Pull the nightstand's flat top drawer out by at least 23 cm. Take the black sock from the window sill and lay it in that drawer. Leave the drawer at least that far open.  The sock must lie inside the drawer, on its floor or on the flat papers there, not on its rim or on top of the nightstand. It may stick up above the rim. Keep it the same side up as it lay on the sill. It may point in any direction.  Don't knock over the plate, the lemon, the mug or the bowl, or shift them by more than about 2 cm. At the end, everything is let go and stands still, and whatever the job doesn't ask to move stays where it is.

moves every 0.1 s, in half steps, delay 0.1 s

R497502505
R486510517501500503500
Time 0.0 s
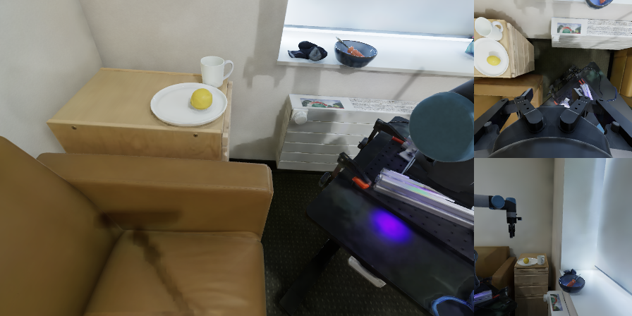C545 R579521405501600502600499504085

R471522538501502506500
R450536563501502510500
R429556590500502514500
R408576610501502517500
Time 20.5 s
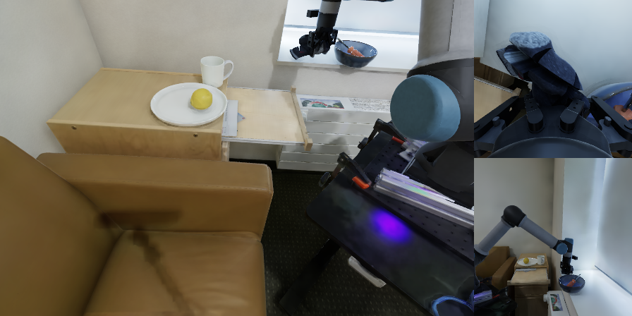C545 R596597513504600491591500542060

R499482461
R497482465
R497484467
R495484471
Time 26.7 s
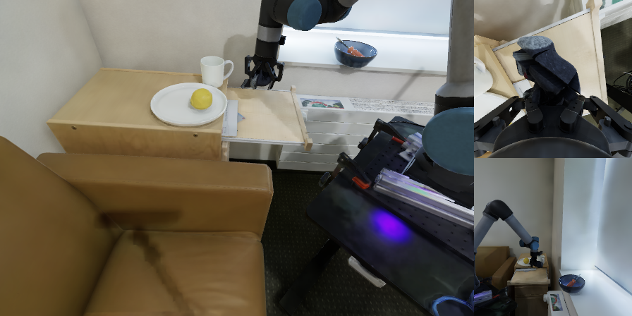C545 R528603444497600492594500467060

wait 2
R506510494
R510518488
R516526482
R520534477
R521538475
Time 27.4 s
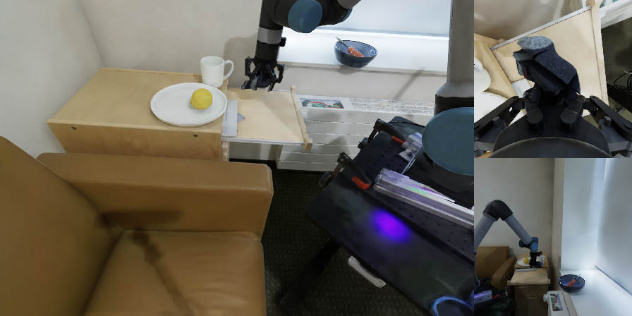C545 R529604443497600492594500467060

R523540475
R523540475
R523540475
R520532480
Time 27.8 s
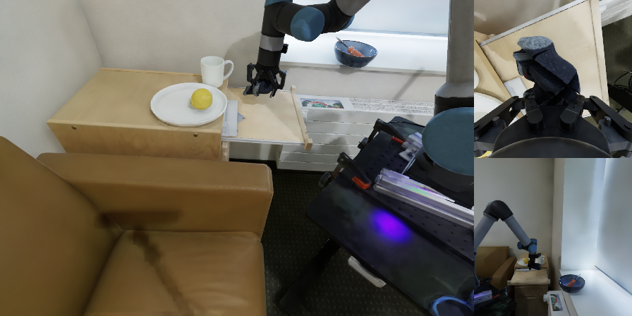C545 R531609440497600492594500467060

R520534480
R520534480
R520536480
R522536481
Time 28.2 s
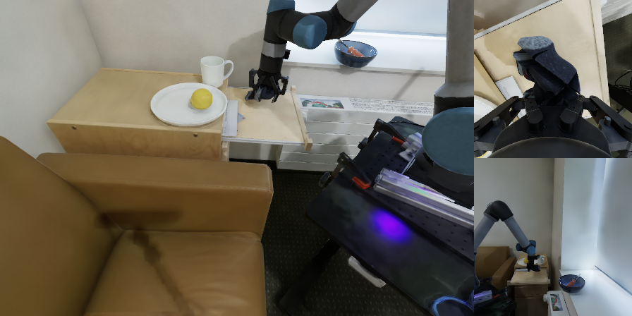C545 R533612437497600492594500467060

R521536482
R519534481
R517532485
R517526485498500499513
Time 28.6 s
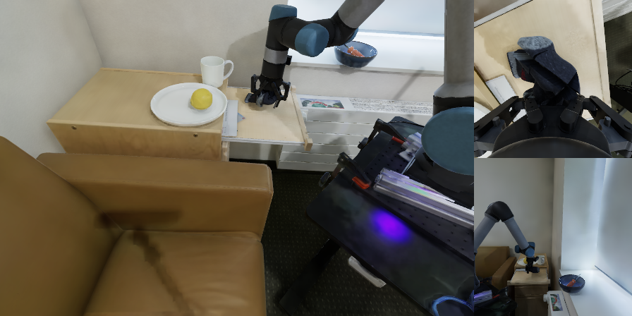C545 R535616435497600492594500467060

R517522485498500499513
R517518485498500499513
R517516485500500500513
R514514490500500500507
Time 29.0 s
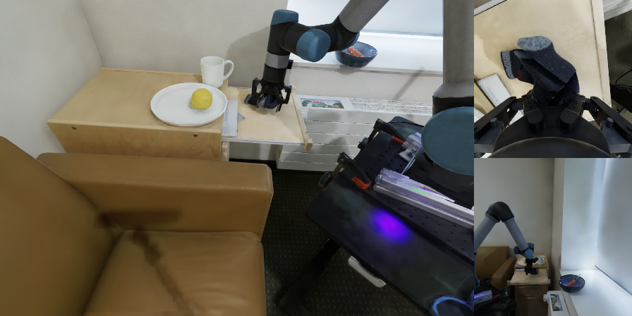C545 R536618433497600492594500467067

R514510490500500500507
R513508491500500500507
R513508491498500499507
R513506491498500499507
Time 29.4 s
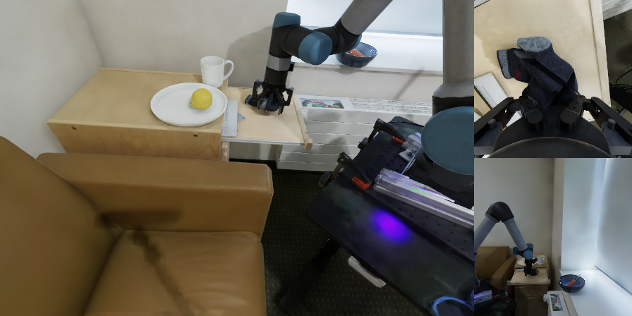C545 R537619431497600492594500467073

R511504490
R510504492
R509502494
R508502495
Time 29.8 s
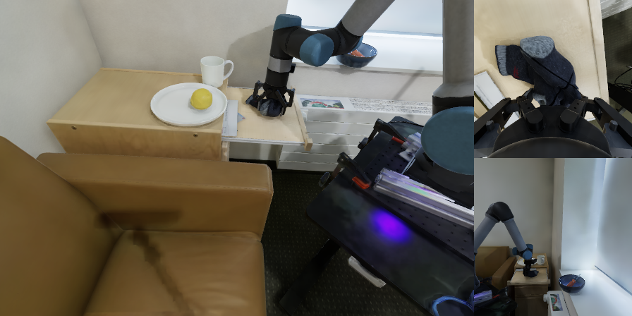C545 R539620430497600492594500467080

R510492495502500501506
R512484493502500501506
R510484495502500501506
R507486497500500500506
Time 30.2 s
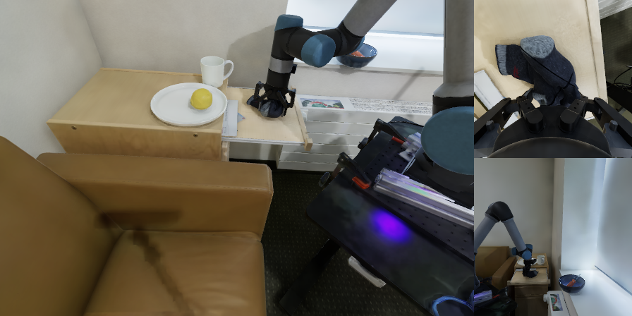C545 R540620429497600492594500467081

R506490499
R503494502
R503496502
R503498502
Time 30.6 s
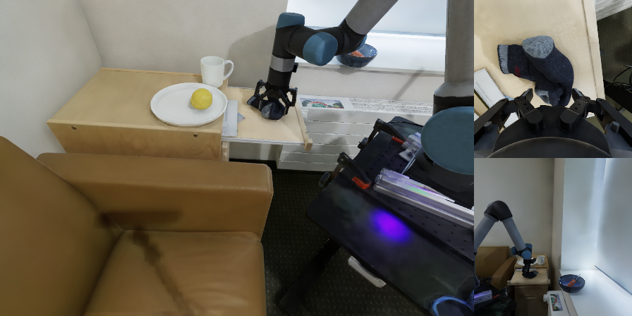C545 R540619428497600492594500467085

R503498502
hold
hold
hold
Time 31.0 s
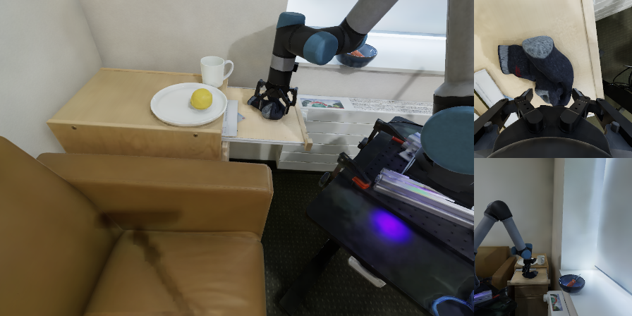C545 R540618428497600492594500467085

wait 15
R499474502
R498416503
R499358502
R500342500
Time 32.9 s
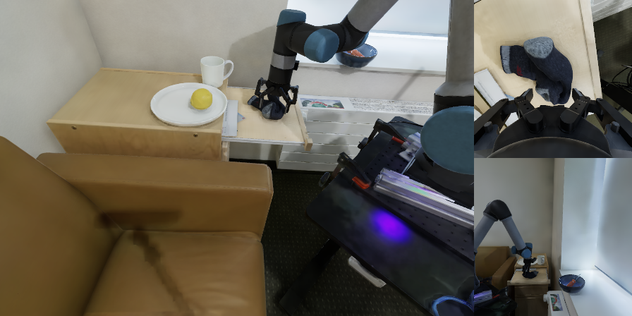C545 R541617428497600492594500467085

R500370500
R500412500
R500450500
R499474502
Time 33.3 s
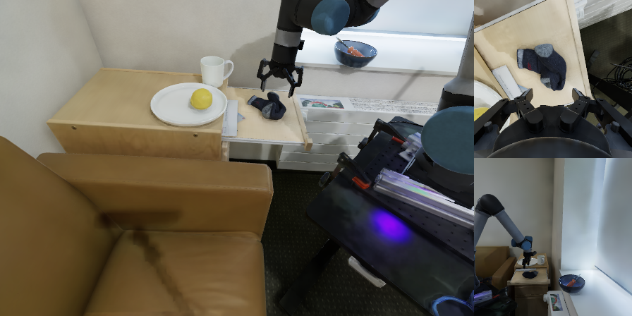C545 R541600428498600491594499467085

R499486502
R499492502
R499494502
hold
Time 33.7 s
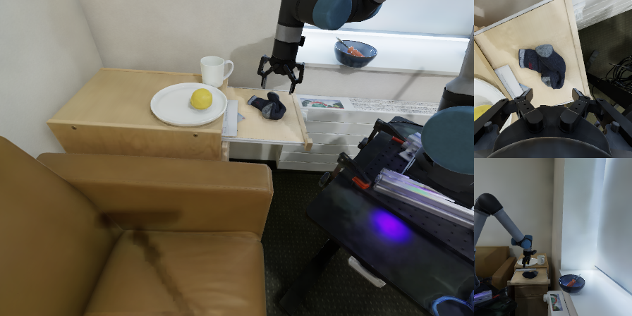C545 R541597428497600491594500467085

hold
hold
hold
hold
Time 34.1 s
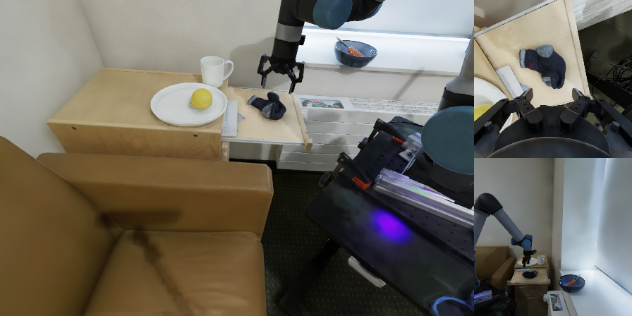C545 R540597428497600492594500467085

hold
hold
hold
hold
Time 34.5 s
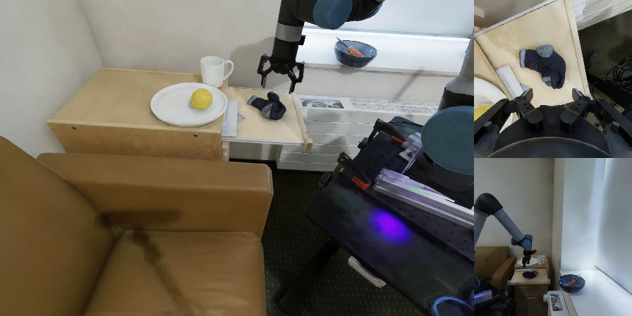C545 R540597428497600492594500467085

hold
hold
hold
hold
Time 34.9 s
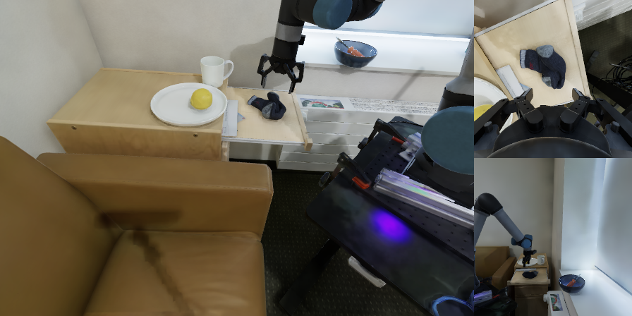C545 R540597429497600492594500467085

hold
hold
hold
hold
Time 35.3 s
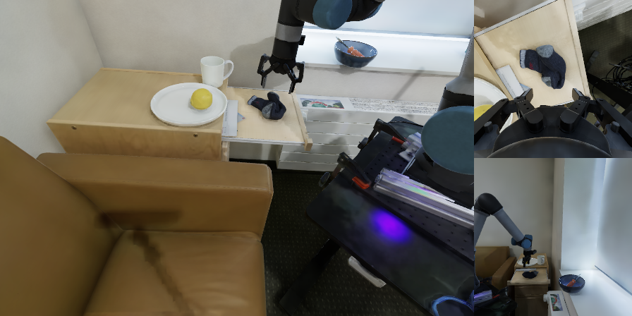C545 R540597429497600492594500467085

done
